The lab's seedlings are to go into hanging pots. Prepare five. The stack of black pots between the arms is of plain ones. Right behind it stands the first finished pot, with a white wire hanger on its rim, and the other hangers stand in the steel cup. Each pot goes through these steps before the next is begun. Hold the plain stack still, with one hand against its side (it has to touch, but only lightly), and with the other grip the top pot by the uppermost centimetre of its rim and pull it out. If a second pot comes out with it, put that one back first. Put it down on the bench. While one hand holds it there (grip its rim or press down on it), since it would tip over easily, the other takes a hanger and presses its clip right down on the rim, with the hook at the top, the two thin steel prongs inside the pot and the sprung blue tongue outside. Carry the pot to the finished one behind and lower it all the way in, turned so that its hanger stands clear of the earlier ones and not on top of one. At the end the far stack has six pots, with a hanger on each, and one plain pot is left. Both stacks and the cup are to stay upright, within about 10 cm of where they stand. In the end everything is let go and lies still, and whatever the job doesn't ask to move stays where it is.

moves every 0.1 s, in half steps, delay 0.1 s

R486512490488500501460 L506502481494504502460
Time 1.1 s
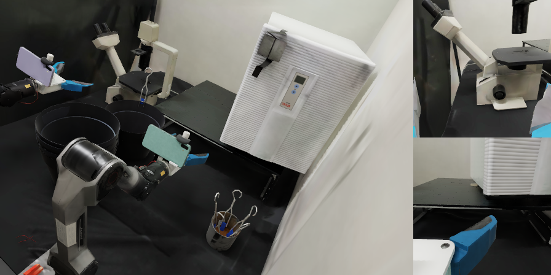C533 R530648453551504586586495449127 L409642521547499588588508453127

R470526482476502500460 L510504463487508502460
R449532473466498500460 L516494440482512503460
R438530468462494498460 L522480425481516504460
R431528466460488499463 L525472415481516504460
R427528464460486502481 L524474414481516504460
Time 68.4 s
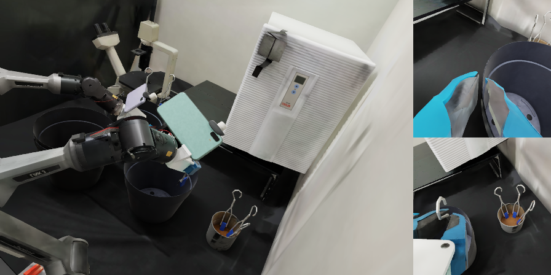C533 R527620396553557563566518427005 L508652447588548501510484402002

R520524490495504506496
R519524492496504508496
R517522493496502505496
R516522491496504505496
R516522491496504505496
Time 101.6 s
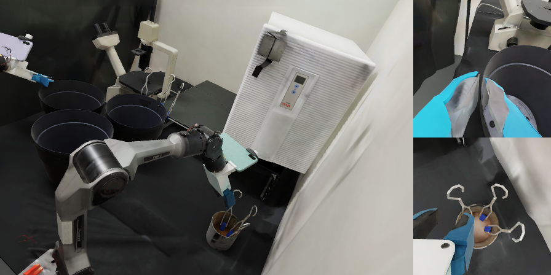C533 R563660407552582525559486421041 L386651508539548579592482465001

R523494494495502493500 L494514495
R520494493497500495500 L495512493
R517494493497500495500 L495512493
R515494494497498495500 L495512493
R515494494497498495500 L495512493
R515494494497498495500 L495512493
R514496495 L495510493
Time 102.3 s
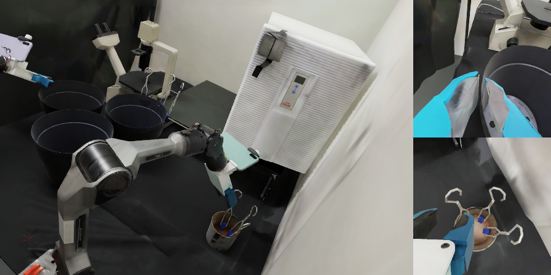C533 R564659408553581524558485420041 L385651508539547579592482466001

R511496495 L497510495
R508498494 L498508494
R507498495 L499506496
R504498499 L499506496
L499506496
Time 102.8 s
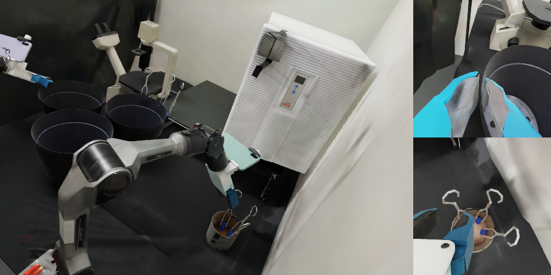C533 R565659407554581523558483420041 L385652508539547579592481466001

L500506497
L500506497
L502506496
L502506496
L502506496
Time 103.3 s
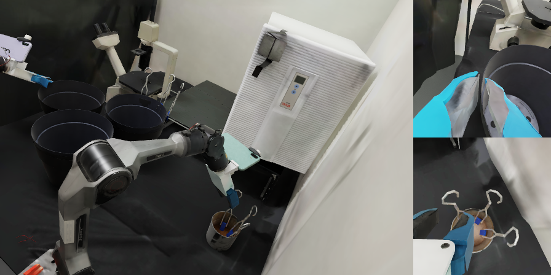C533 R565659407554581523558483420041 L385652508539547579592482466001

L500506497
L500506497
L500504497
L500504497
L500504497
L502504499
L502504499
hold
R510512503499502498500
R519522506
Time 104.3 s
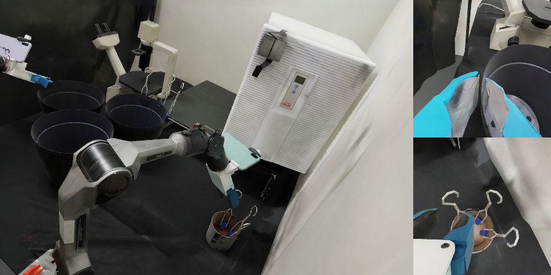C533 R566659407555581523558483421041 L385652508539547579592483466001

R519524506
R515526507
R512524503
R513524501
R510524497
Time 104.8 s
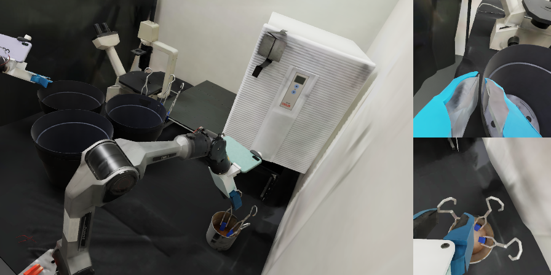C533 R569663409556580523558482421041 L385652508539547579592483466001

R509522496
R508522497
R508522497
R507522495
R503516493
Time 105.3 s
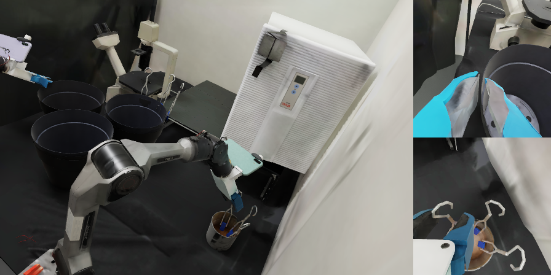C533 R572666410556580523558482421041 L385652508538547579592482466001

R500512493
R498510494
R497510492
R497510492
R497510492
R498506494
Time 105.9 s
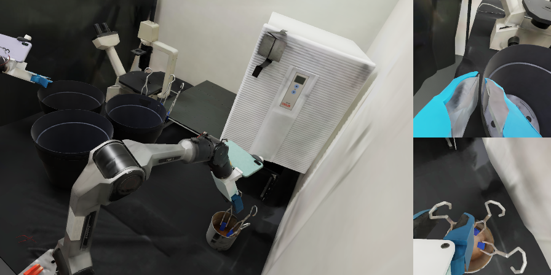C533 R572667410556580523558482421041 L385652508538547579592482466001

R499504496
hold
hold
hold
hold
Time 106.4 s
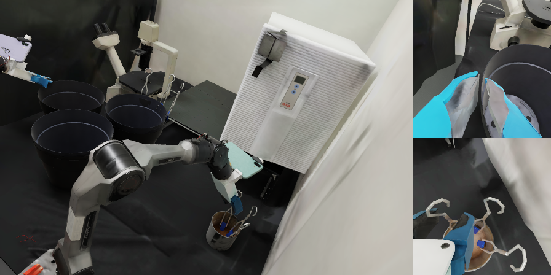C533 R572668409555580522558482420041 L385652508538547579592482466001

hold
R500498500499500498460
R500498500499500498460
R498498501500500500475
R498498504500500500495
R498498504
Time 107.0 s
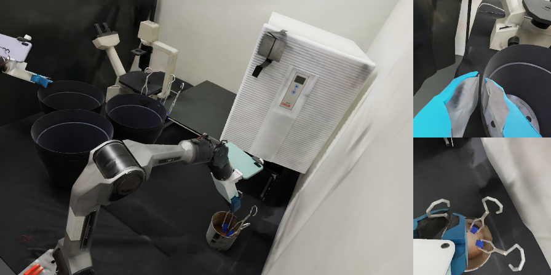C533 R572668409556580521557482420005 L385652508538547579592482466001

R498498504
R493484497498500501496
R489470491497500502496
R489450488
R491432491496498501496
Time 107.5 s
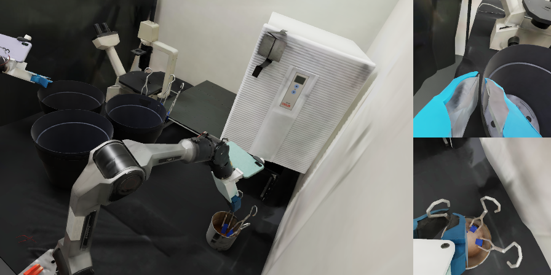C533 R572666408555581520556481420005 L385652508538547579592482466001

R492422496496496498496
R490418497497494495496
R484422502495492493496
R481422504494490492496
R473420510494488492496
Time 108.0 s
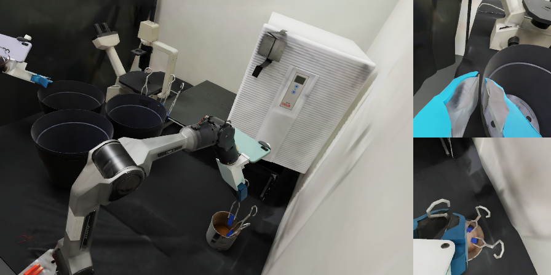C533 R572652408557580519558478422005 L385652508538547579592482466001

R465420513497486492496
R454424521501484494496
R445430527505484494496
R433442533510484497496
R424450538513482501496
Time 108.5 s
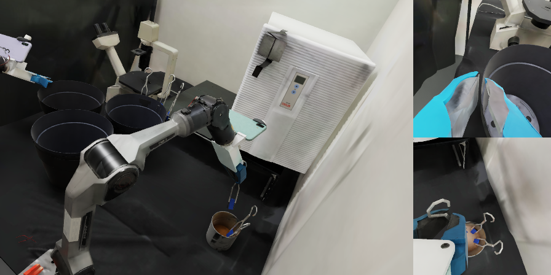C533 R565638412559577525564474428005 L385652508538547579592482466001

R419460538512482503496
R415470536513482505496
R412478536512482506496
R411480534512482506496
R412478536512482506496
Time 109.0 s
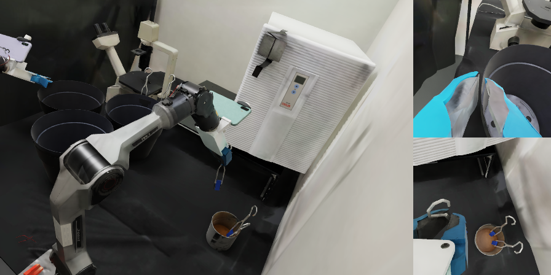C533 R551630420555574538572481433005 L385652508538547579592482466001

R414478535513482508496
R415478536514484510496
R414478535514484510496
R412478536513484511496
R411478534511482509496
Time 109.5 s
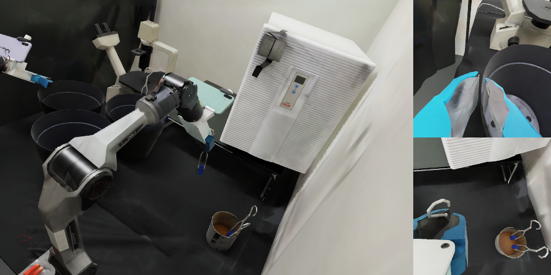C533 R535626427547573550580489441005 L385652508538547579592482466001

R411478534511482509496
R410476532514482510496
R410478532513482511496
R413476533513482511496
R412474536514482510496
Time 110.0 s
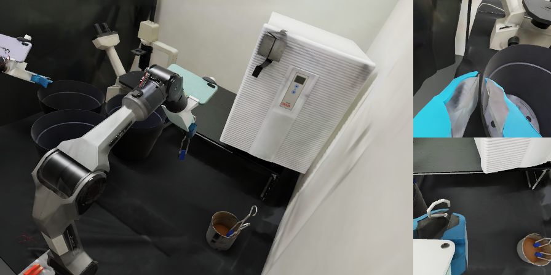C533 R519622434537571560587497450005 L385652508538547579592482466001

R412472536514482510496
R412468536516482508496
R414468537516480508496
R414468537516480508496
R412468536516480508496
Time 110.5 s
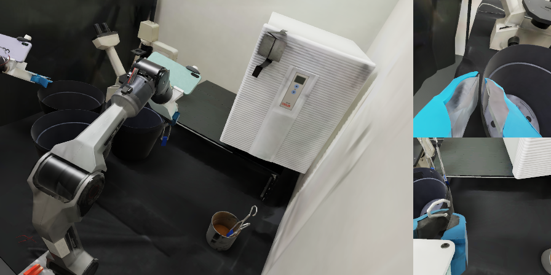C533 R503619441526568569592504462005 L385652508538547579592482466001

R412468536514480510496
R414468535514482510496
R414468537514482510496
R415466539517480510496
R414466542517480510496
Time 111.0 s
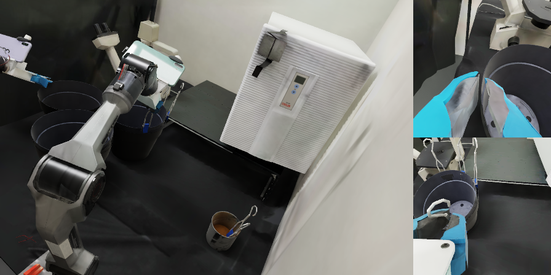C533 R487615448513564576596510475005 L385652508538547579592482466001

R414470542514480510496
R411478541512480506496
R413482543510480507496
R414486545510480507496
R417486545511482509496
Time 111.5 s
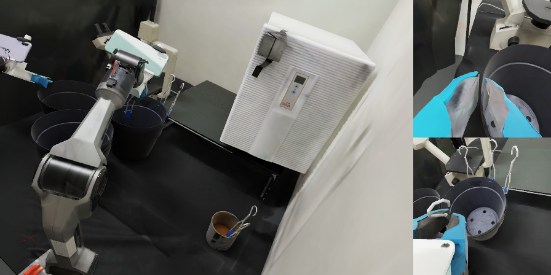C533 R471612455500559581598515489005 L385652508538547579592482466001

R417488545512482506496
R417490545512482506496
R418498547511482505496
R419504545510482503496
R421512547507482500496
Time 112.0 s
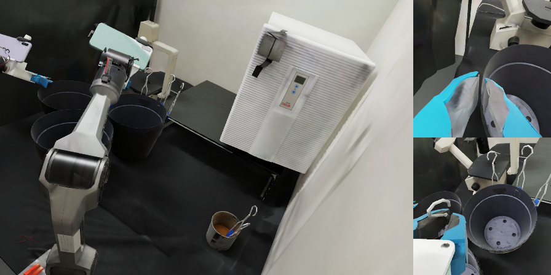C533 R455612463489554584598518501005 L385652508538547579592482466001

R425518546506482498496
R447514533504488499496
R455508530506490498496
R457502526507490500496
R461506528507490500496
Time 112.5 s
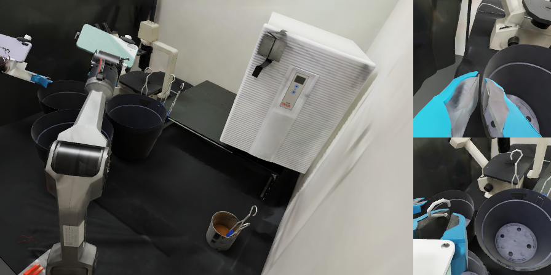C533 R444616470482552583598516511005 L385652508538547579592482466001

R465508523504492499496
R467510519503494500496
R470508514
R477506512501496502496
R482506513
